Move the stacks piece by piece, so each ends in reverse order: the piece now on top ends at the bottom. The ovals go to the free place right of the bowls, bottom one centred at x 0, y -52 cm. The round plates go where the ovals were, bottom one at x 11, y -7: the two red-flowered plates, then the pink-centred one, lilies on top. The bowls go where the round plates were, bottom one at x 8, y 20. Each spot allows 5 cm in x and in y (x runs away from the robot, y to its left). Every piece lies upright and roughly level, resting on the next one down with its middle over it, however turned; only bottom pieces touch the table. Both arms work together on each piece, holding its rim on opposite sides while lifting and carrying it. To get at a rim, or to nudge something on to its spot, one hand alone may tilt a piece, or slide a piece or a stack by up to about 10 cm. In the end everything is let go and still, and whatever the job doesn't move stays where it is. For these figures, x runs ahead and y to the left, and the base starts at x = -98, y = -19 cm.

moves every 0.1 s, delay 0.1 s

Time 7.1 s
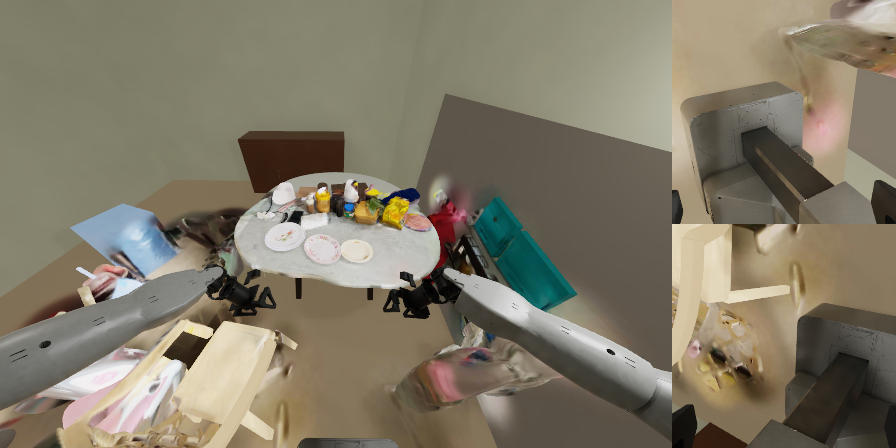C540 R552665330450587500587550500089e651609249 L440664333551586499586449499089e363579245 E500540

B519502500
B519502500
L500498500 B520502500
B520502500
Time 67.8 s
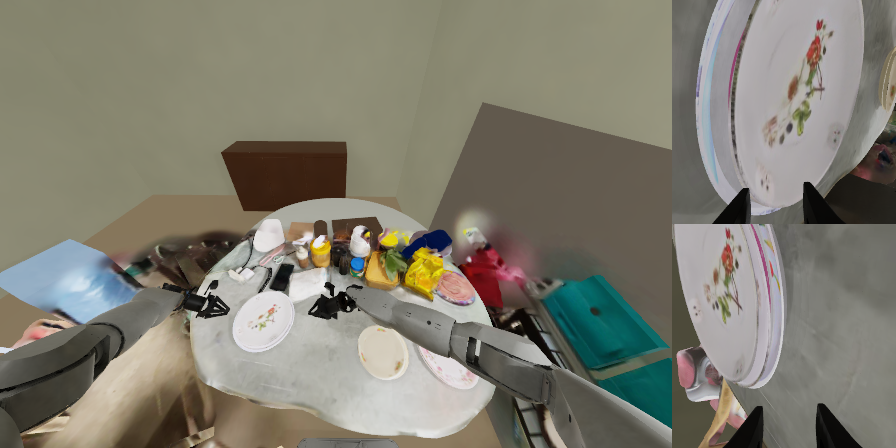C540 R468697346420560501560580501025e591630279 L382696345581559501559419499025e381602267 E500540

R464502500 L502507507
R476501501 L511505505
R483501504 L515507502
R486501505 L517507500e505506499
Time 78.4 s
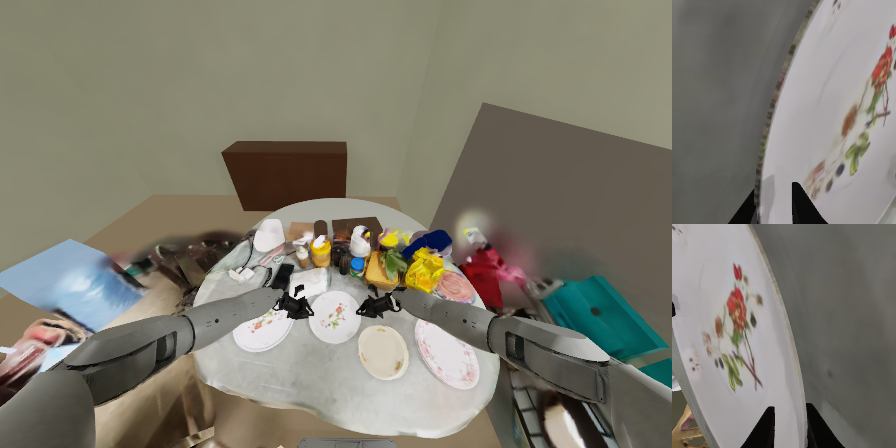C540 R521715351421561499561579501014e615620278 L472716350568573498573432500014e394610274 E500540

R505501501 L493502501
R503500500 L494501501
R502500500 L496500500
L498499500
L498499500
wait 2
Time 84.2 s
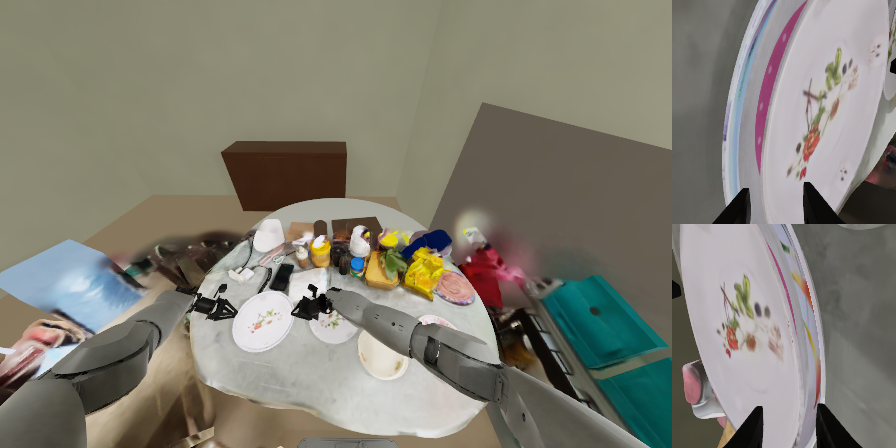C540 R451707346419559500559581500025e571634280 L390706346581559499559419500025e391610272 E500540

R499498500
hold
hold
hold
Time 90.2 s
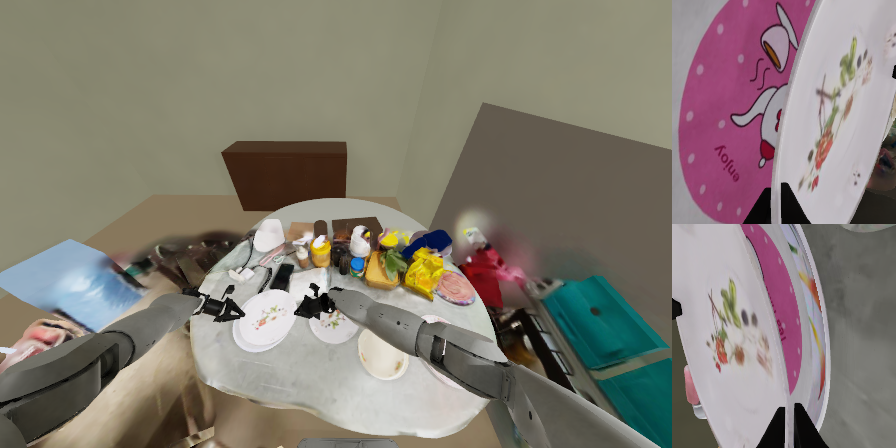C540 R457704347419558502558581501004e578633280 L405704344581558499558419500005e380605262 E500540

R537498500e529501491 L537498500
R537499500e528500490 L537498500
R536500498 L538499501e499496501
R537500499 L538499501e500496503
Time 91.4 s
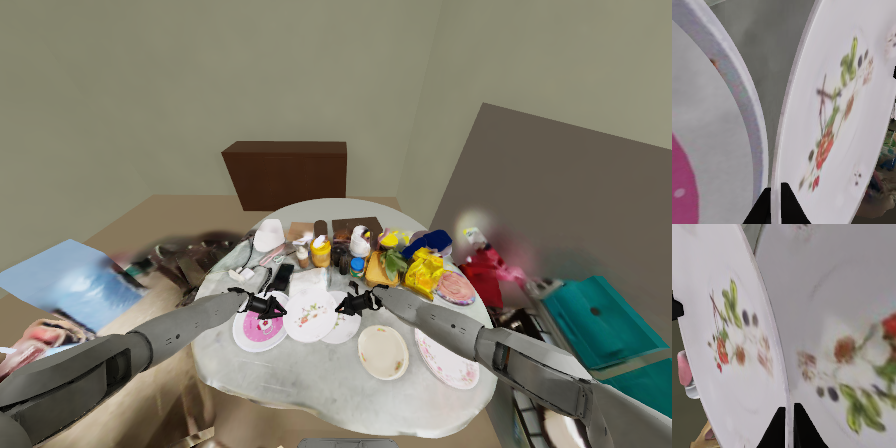C540 R501705349419558501558581500004e609627274 L448705346582558499558418502005e383607263 E500540

R537498502e525483500 L538496507502501501496
R539498503 L540497506
R536501503 L537501506
R531506500499499498497 L531506503501500500496
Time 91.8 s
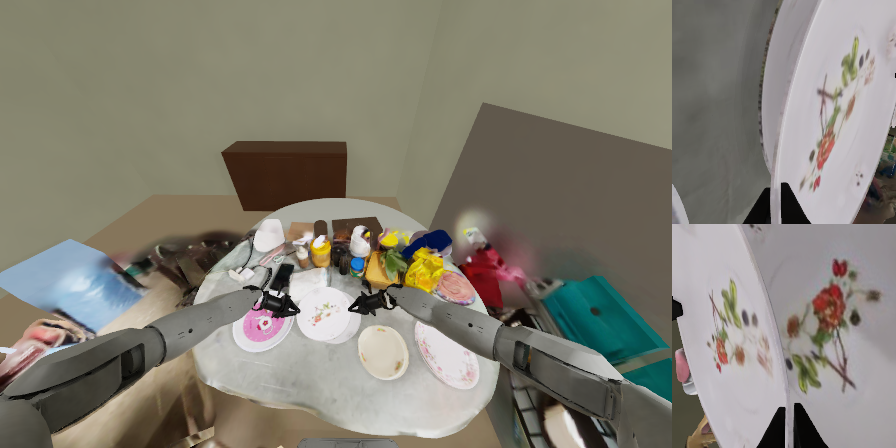C540 R515704351419558502558581500004e617623273 L462704348581559499559419500005e386608267 E500540

R523507498 L524507502e509499513
R515511498e504491505 L514509501500499501496e507496513
R508512499500500498497e501492507 L507507506
R505508503 L503506508502500502496
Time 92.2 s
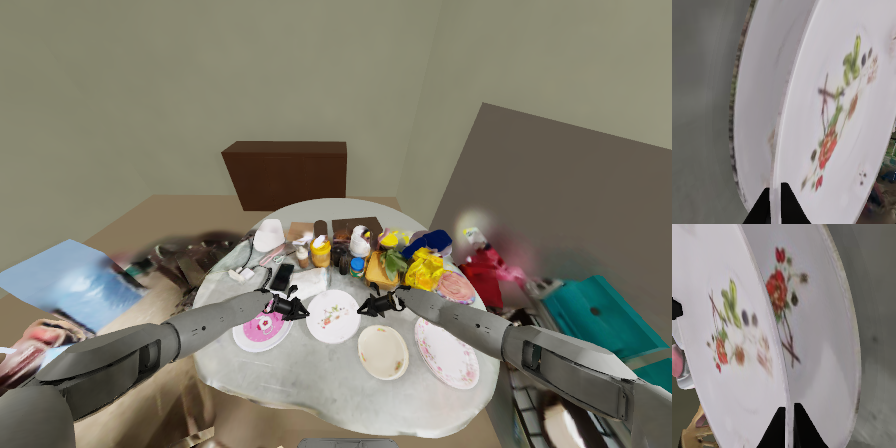C540 R522709349419559500559581498004e620621273 L469709346580560497560420501005e389610270 E500540

R505506504 L503505508
R504508501 L501506505
R503506499e499494506 L500506502
R502507498500500498496e499493508 L499507501500499502496
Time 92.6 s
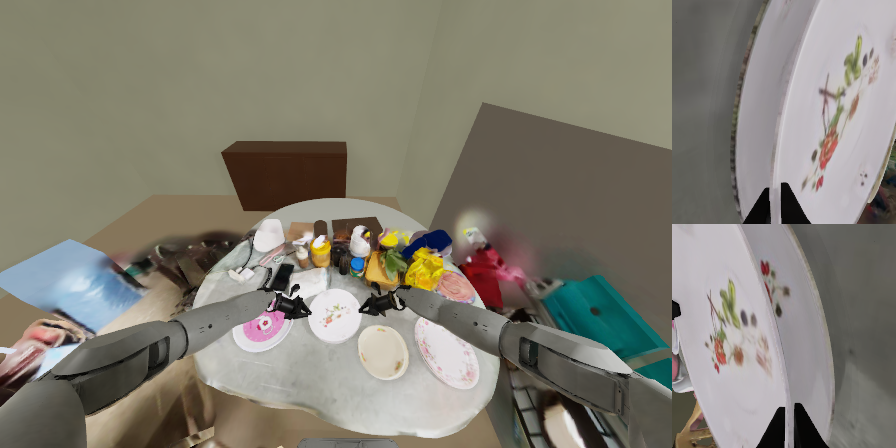C540 R523711350420560501560580499004e619620275 L470711348580561498561420499005e392611272 E500540

R502508499 L498507501e502498504
R502507502 L498506504e503498505
R500506500 L497502507
R500503499500500498514 L496502504502499502514
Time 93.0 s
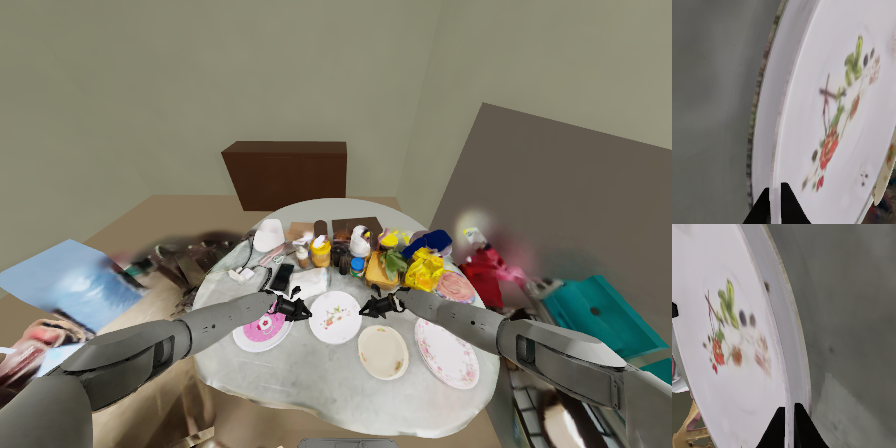C540 R524713350420561501561580499004e618619276 L471713348580561498561420501005e393611273 E500540

R500502499500500498510e500495504 L496501503501499502510
R500501499500500499508e500495504 L497501503501499501507
R503503500 L494503502
R504502501 L494504501
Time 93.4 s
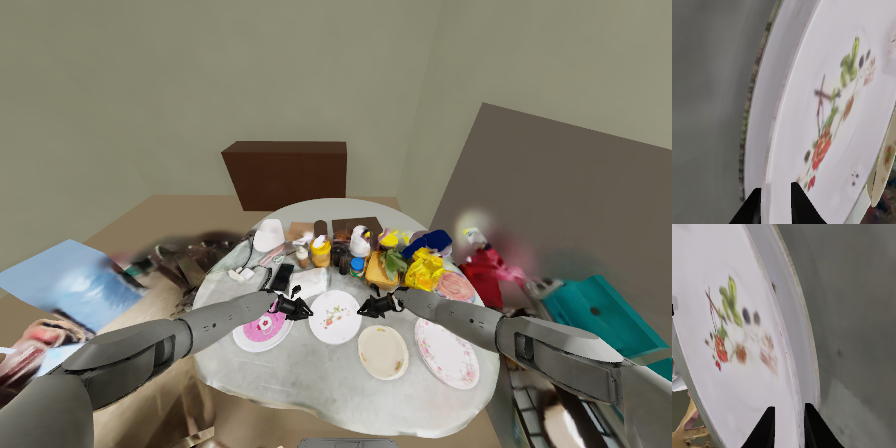C540 R523713350421561500561579500014e618618277 L471713348580560498560420501014e393611273 E500540

R504503500 L496502501
R504502500 L496502501
R503501501 L496501501
R502501500 L496501501
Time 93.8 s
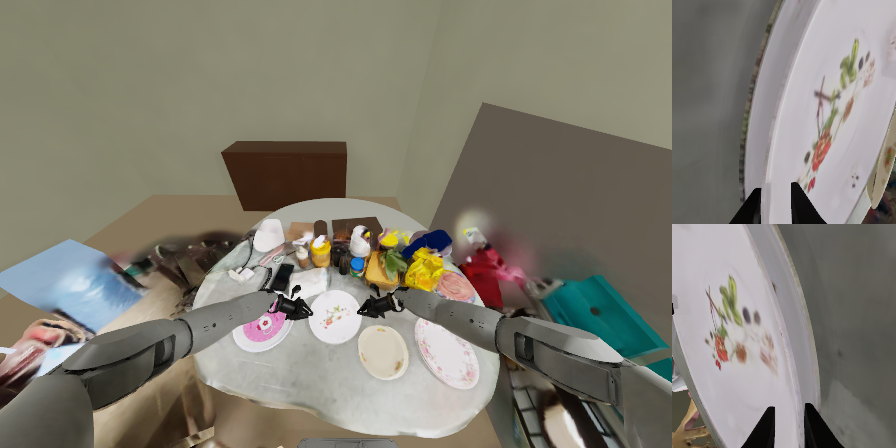C540 R523713350421561500561579500014e618618277 L471713349580560499560420500014e393611273 E500540

R502501500 L496501501
L497500501
L497500501
L497500500
L498500500
L498499500
L498499500
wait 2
R508493500 L493491500
R516486500 L486484500
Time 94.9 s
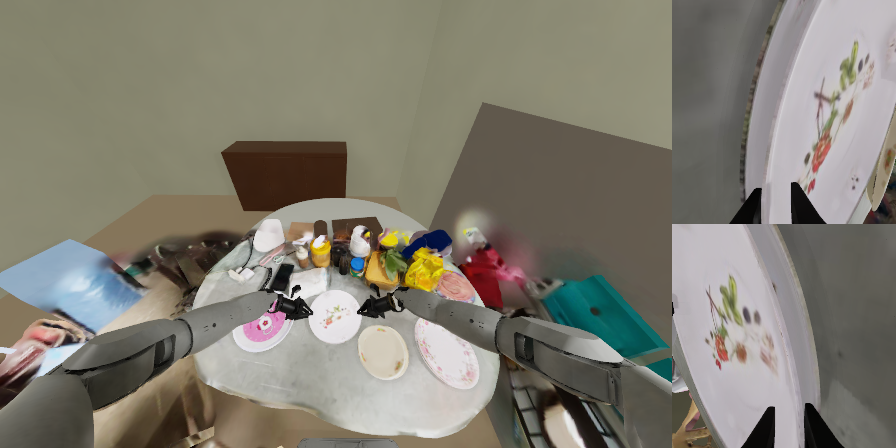C540 R522713350421561501561579500014e620617277 L471713349579561499561421500014e392610272 E500540

R518476500 L480476499
R521470503 L478469501
R501474505500500499506 L473474501500500501507
R478479506501500498506 L469482499500501502507
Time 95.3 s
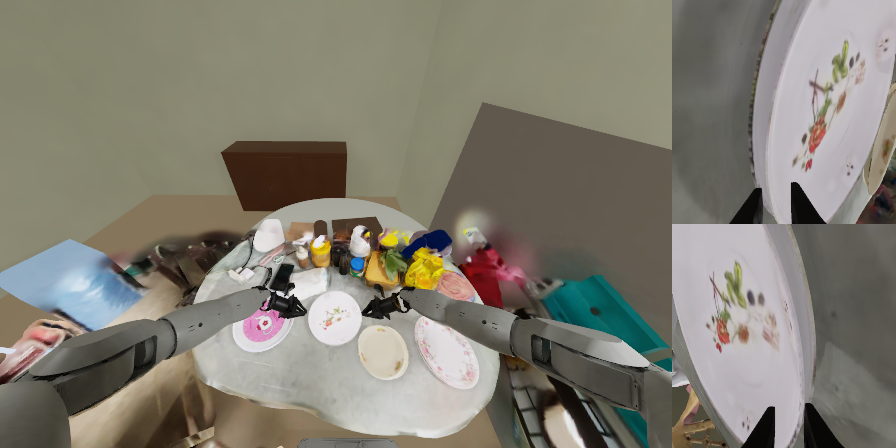C540 R529707348423564500564577499015e623615276 L462705349578562500562422500016e386605270 E500540

R462486502501499497500 L466489496499501503500
R452486498500499499500 L465490496499500503500
R455489499500499498500 L464491496499500504500
R461490501500500498500 L465491495499500504500
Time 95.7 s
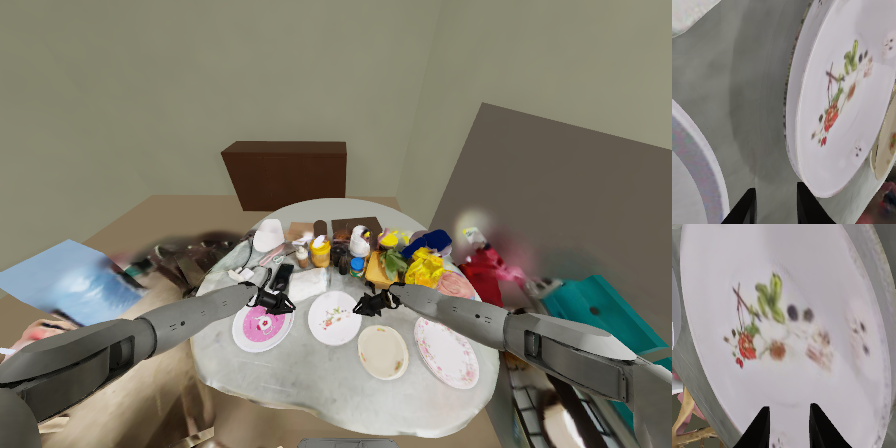C540 R513705347427568500568573500019e619616279 L449703349574567500567426500019e380600267 E500540

R462490502500500498500e478512503 L465490496500500503500
R461490501501500498500e476515500 L466490496500501503500
R459492498500500498500 L465491495499501503500
R460497491499498497500 L465491496499500503500
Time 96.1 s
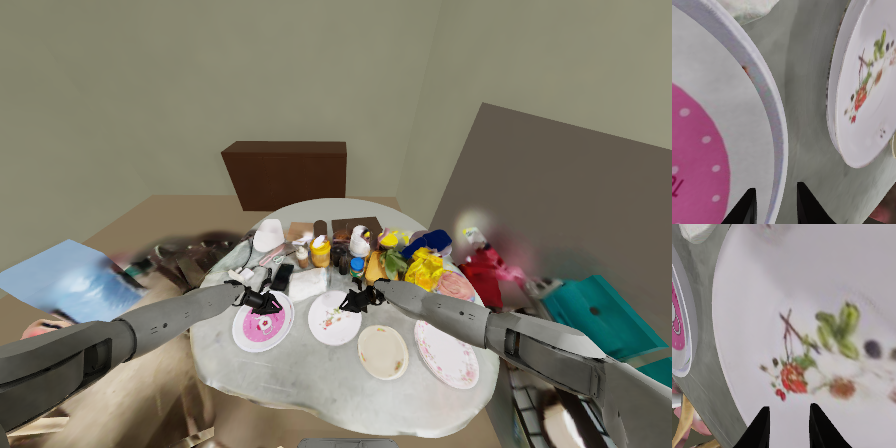C540 R498704348432573501573568500019e609621281 L434700348570572500572430499019e376596264 E500540

R459494496499499498500 L464491498499500503500
R460491500500500498500e469515499 L463491497499500504500
R460491501500500497500e466518496 L464491497499500504500
R459493498500500498500 L465490497499500503500
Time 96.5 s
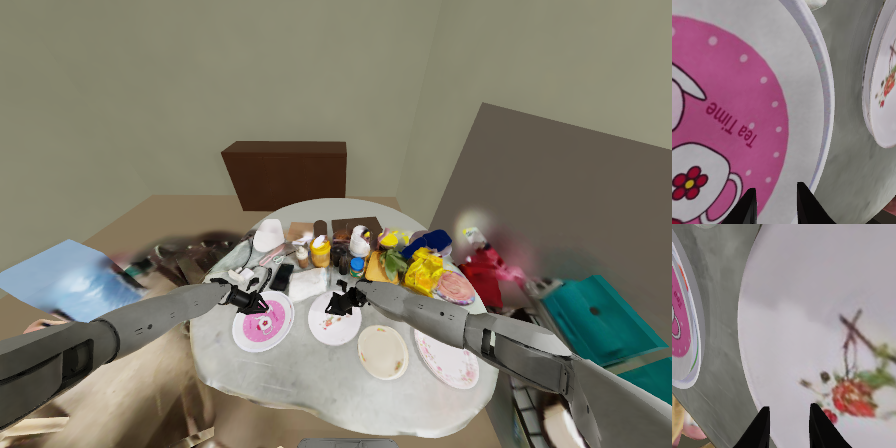C540 R484701349435576502576565500019e599625282 L421699348566575500575434499019e373592262 E500540

R460500492499498497500 L464491496499500503500
R460495496500499498500 L464491496499500503500
R462492501500500497500e462512496 L464491496499499504500
R461490501500500497500e459513493 L464491497500499504500
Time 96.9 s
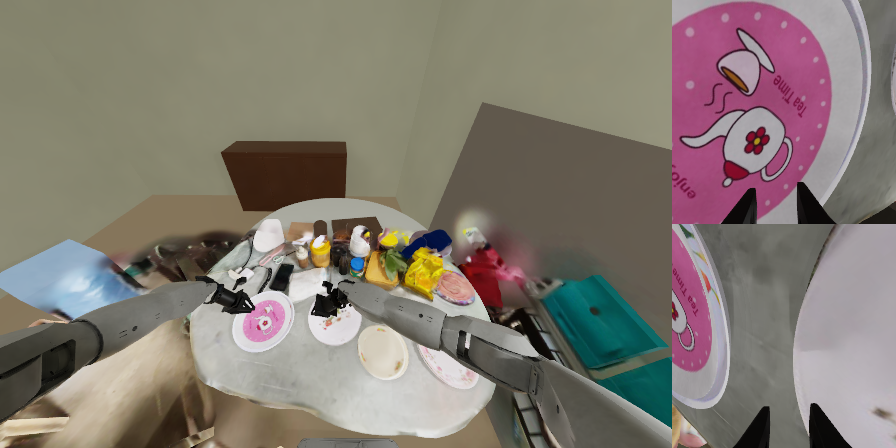C540 R470702346441581501581559500019e585629282 L407697347561579500579439499019e370589260 E500540

R457492498500500498500 L465491497500500503500
R457499490499499497500 L464492496499500503500e496496493
R460497496499499498500 L466493497499500503500e497498494
R461494501500499498500e458502497 L469495496499499503500
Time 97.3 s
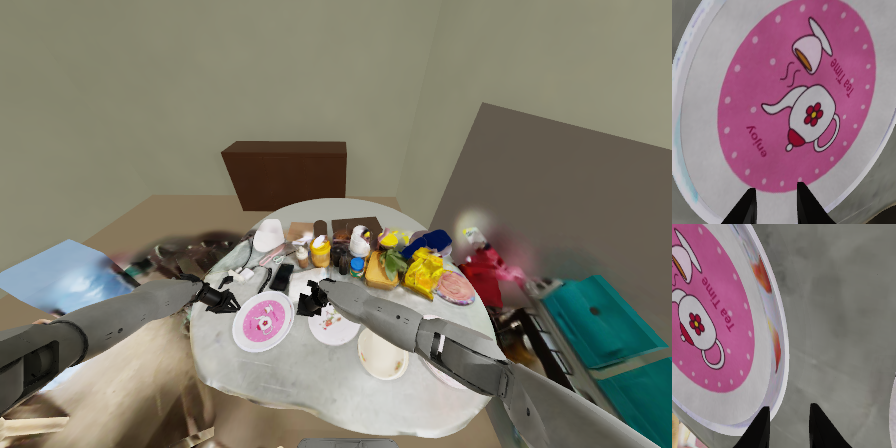C540 R455702344444583500583556500019e570632282 L393694348557582501582443498019e368587259 E500540

R465500502500500498500e458502495 L479505492498500503500
R465505500500500500500 L490510494
R475516495 L505514498
R484520500 L517520498
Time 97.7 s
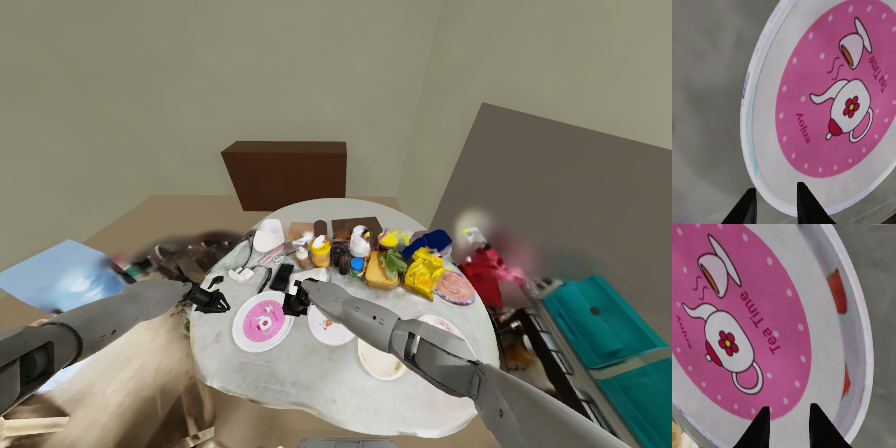C540 R441705344447585500585553501019e556632281 L384697347553585501585447499019e369588258 E500540

R489515503 L519517496
R494513504 L514511496
R495509503 L508506498
R497508503 L503504498
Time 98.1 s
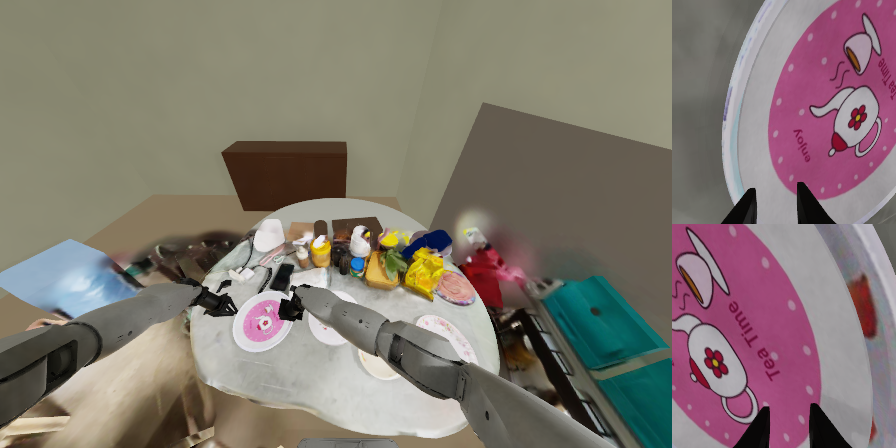C540 R439713344447585501585553499019e549632280 L390703346554584500584446498019e371592260 E500540

R501503502 L504503498
R507501502 L506504497
R512499503 L507502497
R516499504 L506500498
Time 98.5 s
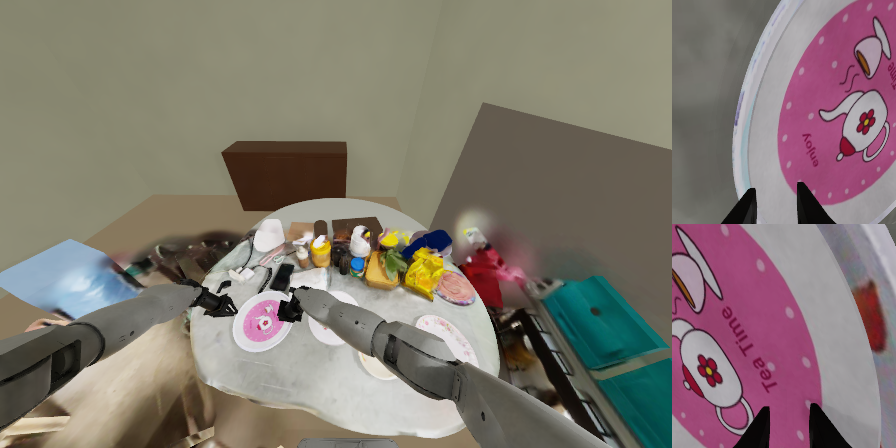C540 R439714344446584500584554500019e548632280 L390705346553585500585447498019e372592261 E500540

R517499505 L504498498
R516499504 L503498498
R511492503 L503498498
R508488503 L503498498
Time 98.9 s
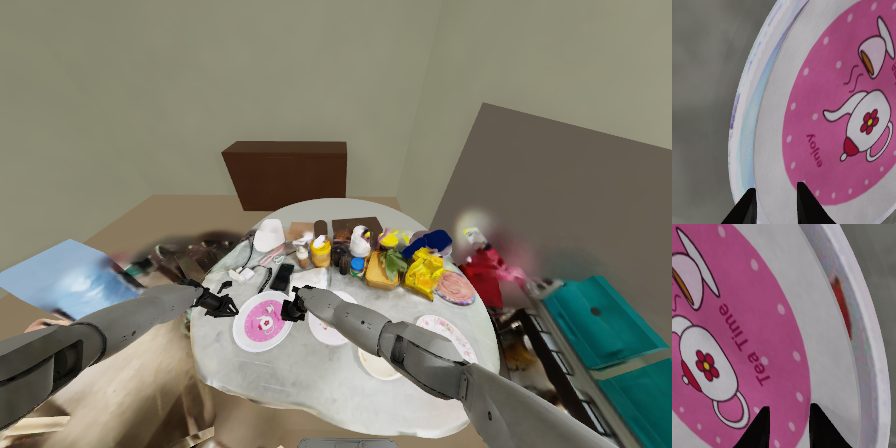C540 R442713344446584501584553501019e552632280 L391705346553585500585447498019e372593261 E500540

R506489504 L502498498
R504489504 L502498499
R502489503 L501498499
R502488504
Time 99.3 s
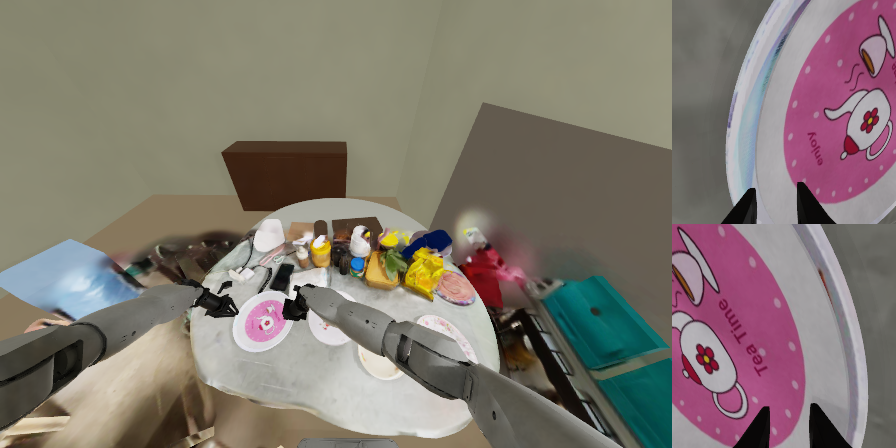C540 R443710344447585500585553501019e554633280 L391705346554584500584446499019e372593261 E500540

R503489504
R503488504
R503488505
R503491505
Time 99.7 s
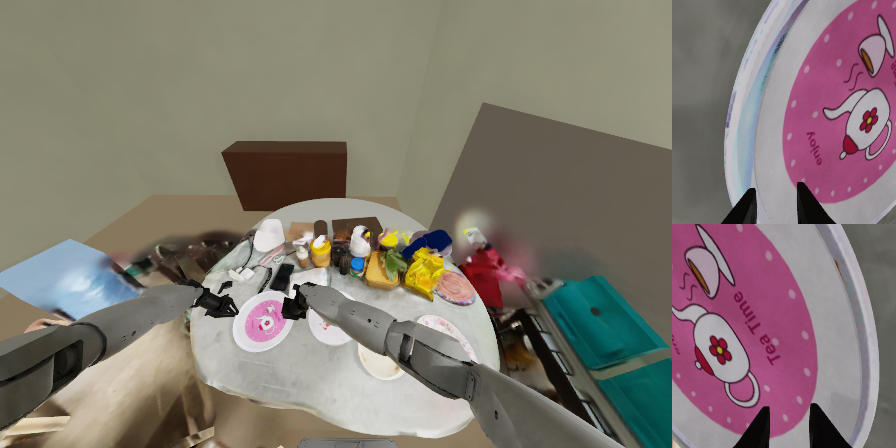C540 R443707344447585500585553501019e555633280 L391705346554584500584446499019e372593261 E500540

R503494505
R503496504
R503496504
R503496505
R502497504
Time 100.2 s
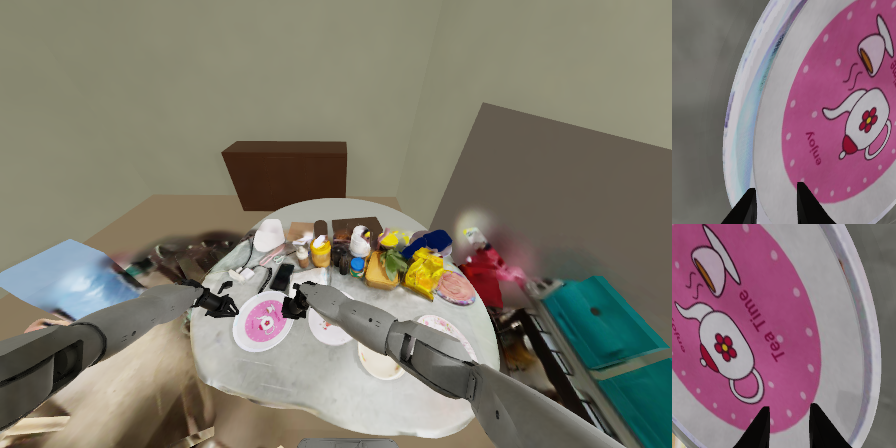C540 R444707344447585500585553501019e556633281 L391705346554584500584446499019e372593261 E500540

R501498502
R500498500
R500498500
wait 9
R502498500 L501500500500500501505
R505498500 L502502500500500501505
R507498501 L503503499
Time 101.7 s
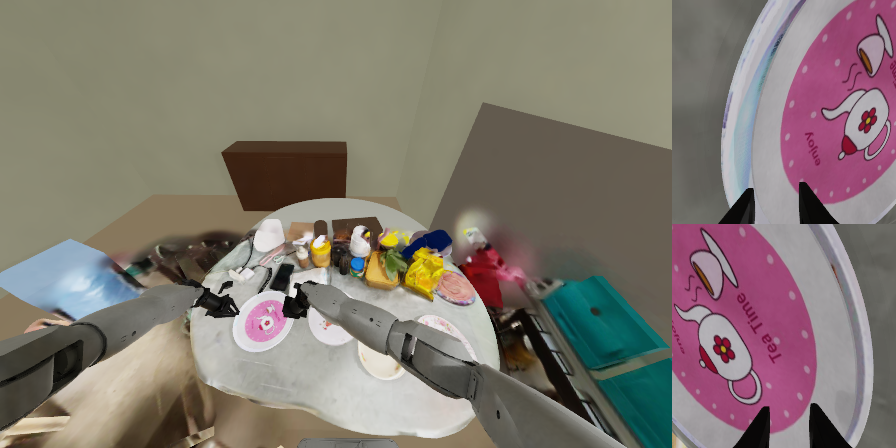C540 R444706344447585500585553500019e557633281 L392705345554584500584446499023e372593261 E500540

R508499501 L502504500
R507498500 L503504500
R507498500 L504504501
R507498500 L502504501
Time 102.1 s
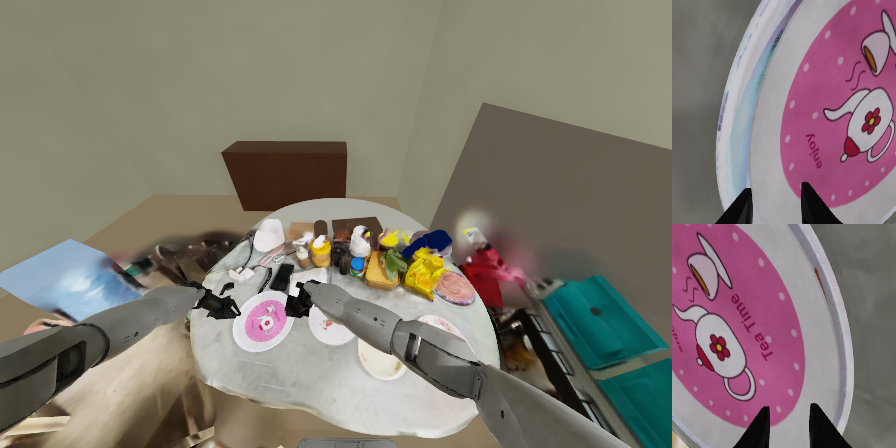C540 R447705345446584501584554501019e559633281 L393707345554584499584446499023e373594261 E500540

R507499500 L502504501
R505500499 L502503501
R502500499 L502503501
L501504500
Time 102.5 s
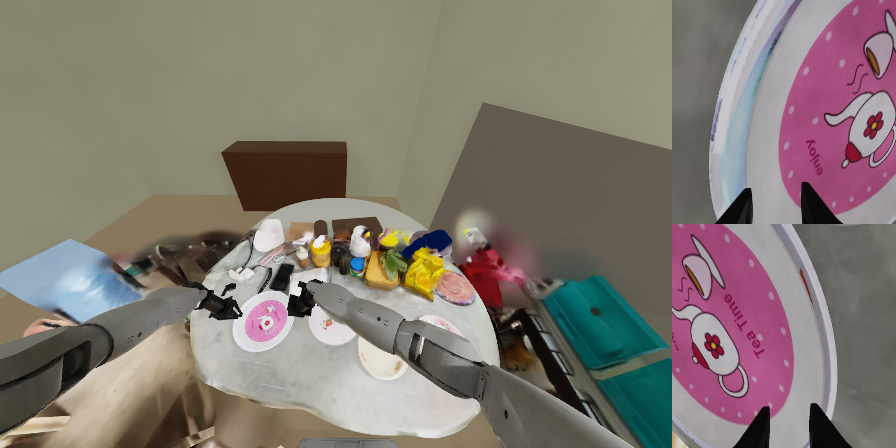C540 R449706345446584501584554500019e561633281 L394709345554584499584446499023e374595262 E500540

L502504501
L502504501
L503504501
L506505500
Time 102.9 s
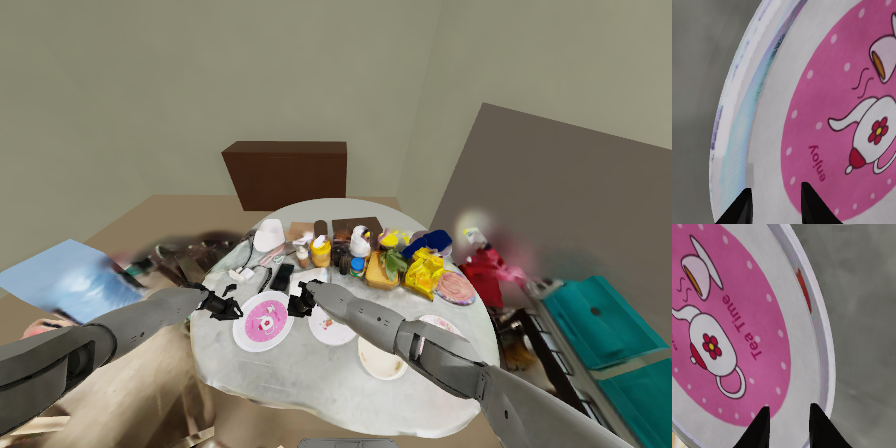C540 R449706345447585501585553500019e561633281 L394710345554584499584446499023e374595262 E500540

L508506500
L509505499
L510504499
L509503498500500500477
